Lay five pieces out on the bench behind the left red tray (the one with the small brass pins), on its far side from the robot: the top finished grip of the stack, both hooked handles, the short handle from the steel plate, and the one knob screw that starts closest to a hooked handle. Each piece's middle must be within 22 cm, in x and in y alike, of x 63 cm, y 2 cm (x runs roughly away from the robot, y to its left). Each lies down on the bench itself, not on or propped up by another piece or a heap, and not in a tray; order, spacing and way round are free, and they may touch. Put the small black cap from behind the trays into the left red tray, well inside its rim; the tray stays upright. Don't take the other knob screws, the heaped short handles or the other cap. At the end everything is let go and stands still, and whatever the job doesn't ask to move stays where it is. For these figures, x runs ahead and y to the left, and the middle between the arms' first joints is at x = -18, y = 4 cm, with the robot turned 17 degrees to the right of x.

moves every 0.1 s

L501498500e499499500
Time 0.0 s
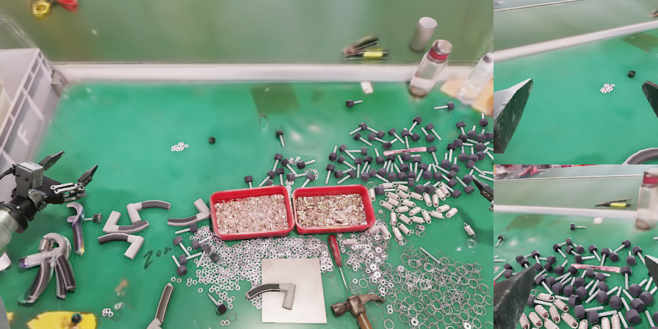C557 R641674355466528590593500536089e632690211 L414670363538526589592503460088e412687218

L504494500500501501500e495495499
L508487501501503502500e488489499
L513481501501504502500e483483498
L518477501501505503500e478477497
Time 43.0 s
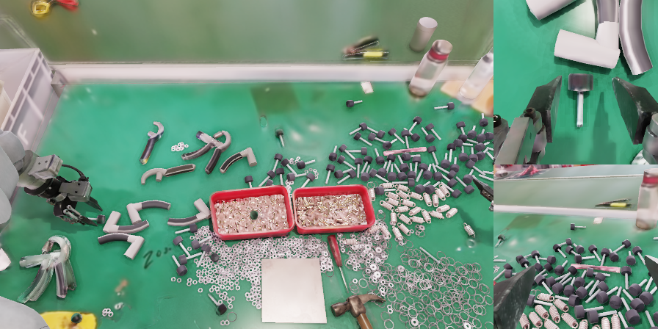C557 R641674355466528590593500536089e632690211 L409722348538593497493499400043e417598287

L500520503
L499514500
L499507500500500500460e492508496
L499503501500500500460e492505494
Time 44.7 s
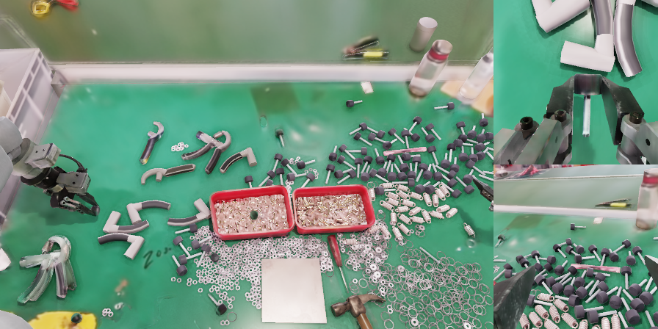C557 R641674355466528590593500536089e632690211 L412710350536593495491499400022e415594283

L550457526502504498490
L563476528501506499490
L565489530501506500490
L566499528500506500490
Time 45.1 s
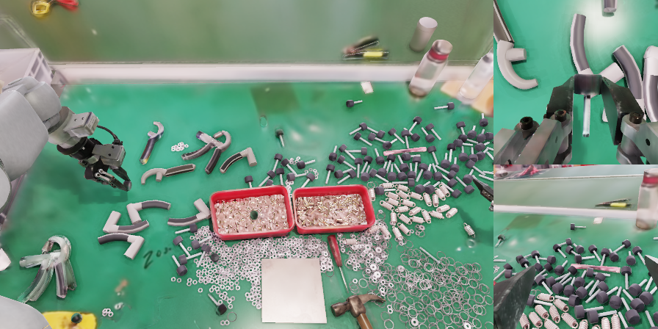C557 R641674355466528590593500536089e632690211 L432701360537593495485500401022e422588286

L565503528500506499490
L560514528500506499490
L557526527500505500490
L540542518499504500490
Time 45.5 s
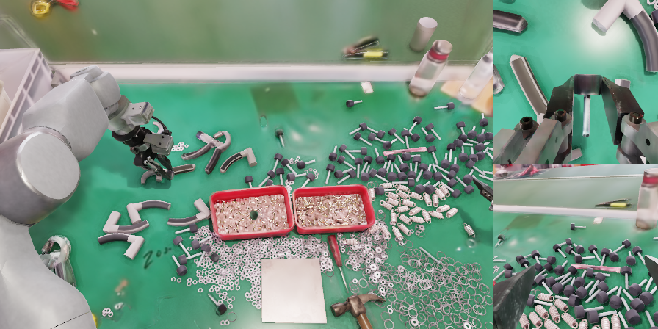C557 R641674355466528590593500536089e632690211 L459708372537593491476500403022e437596298

L526550512500503500490
L508544506
L503534502
L501520502
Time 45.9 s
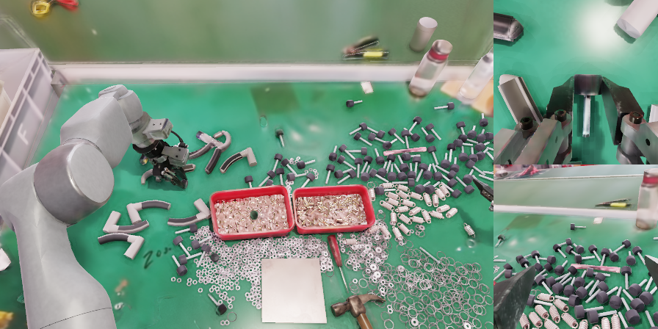C557 R641674355466528590593500536089e632690211 L463723374536593490475500403022e442607303

L500513501
L501506501
L501502501
hold
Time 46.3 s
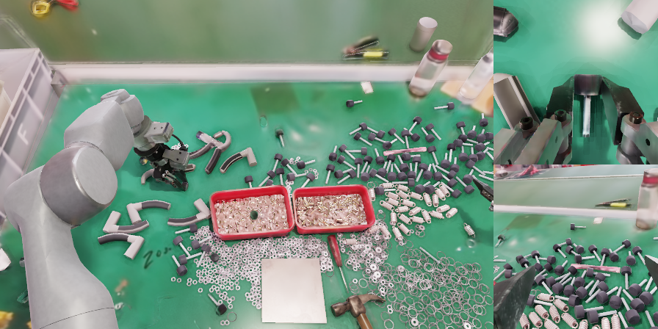C557 R641674355466528590593500536089e632690211 L463726374536593490475500403022e442610304

hold
L501499501500501500516
L501499501500501500516
L501500500500500500514
L500501499500500500506
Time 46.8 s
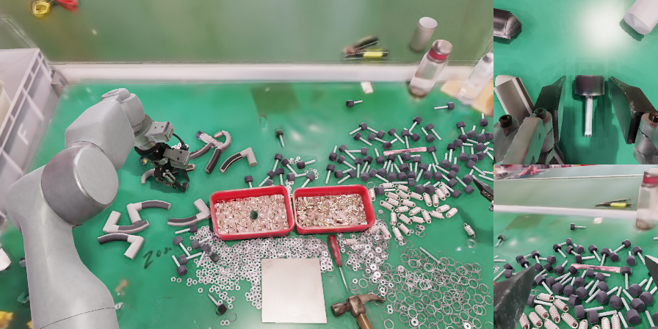C557 R641674355466528590593500536089e632690211 L464726374536593490474500403036e442610304

hold
hold
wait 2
L500490500
L500480500
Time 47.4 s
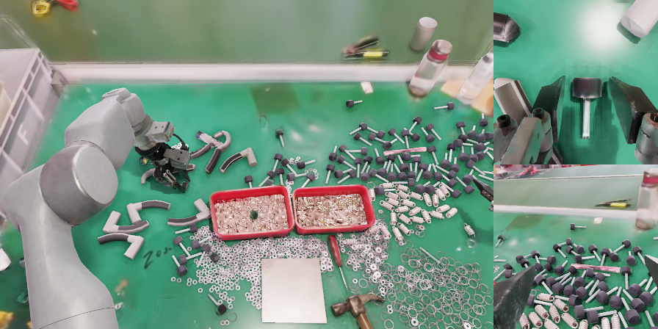C557 R641674355466528590593500536089e632690211 L464724374536593490474500403037e442607303

L495463497
L491452492
L480450480500500500511
L473453469500500500511
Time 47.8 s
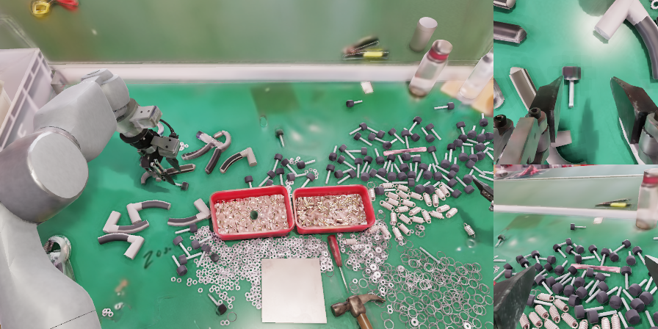C557 R641674355466528590593500536089e632690211 L460709371536593491474500403040e438596299

L466461459499500499527
L465466456500500499522
L468475459500500500529
L473480463500500500519
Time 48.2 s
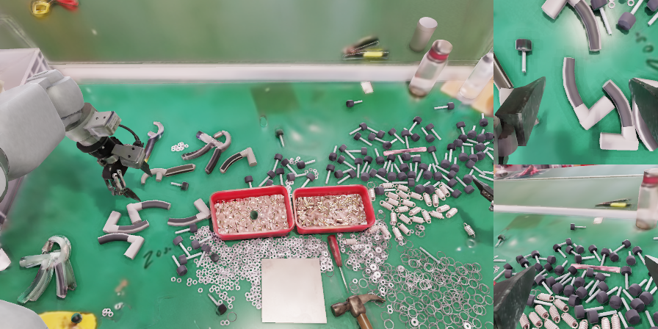C557 R641674355466528590593500536089e632690211 L445695355536593491474500403069e426580284

L481487473499500499518e478489474
L486491481499500499510e481496480
L495495492500500499506
L500497498
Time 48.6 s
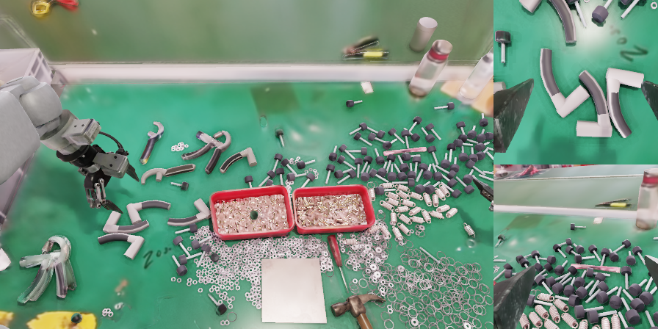C557 R641674355466528590593500536089e632690211 L439691347536593490474500403087e419577276

hold
hold
hold
hold
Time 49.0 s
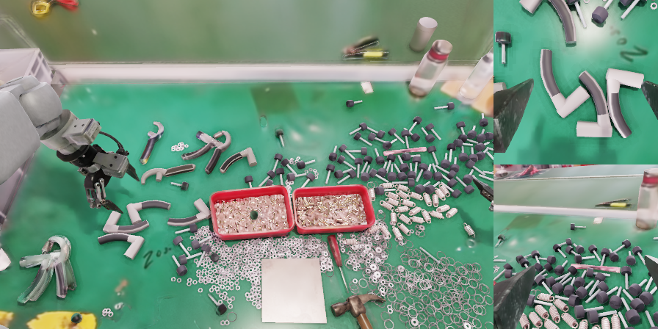C557 R641674355466528590593500536089e632690211 L439691347536593490474500403087e419577276

hold
hold
hold
hold
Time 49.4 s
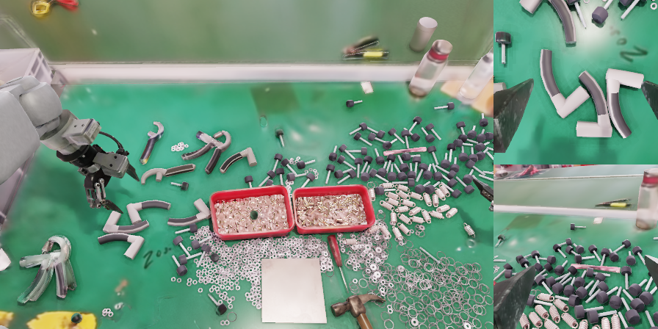C557 R641674355466528590593500536089e632690211 L439691347536593490474500403087e419577276

hold
hold
hold
hold
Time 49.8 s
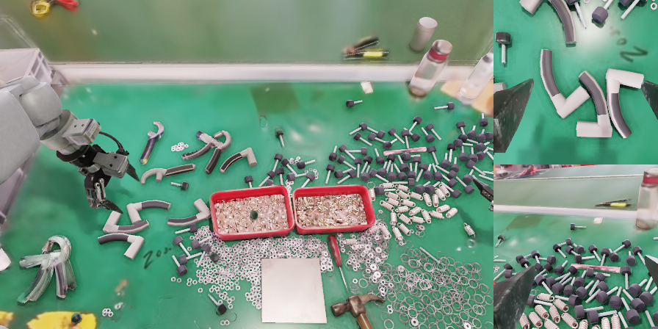C557 R641674355466528590593500536089e632690211 L439691347536593490474500403087e419577276

done
